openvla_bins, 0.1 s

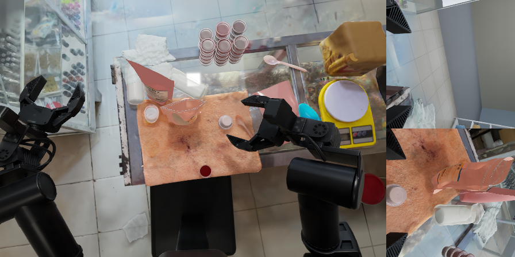R 114 -29 628, -65 -20 73, 41 -90 12, 103. L -370 -145 612, 20 -89 42, 98 21 -2, 103. Camera 717, 1 -13 -99

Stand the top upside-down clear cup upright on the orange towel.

128 128 128 128 128 129 255 128 128 128 128 128 128 255
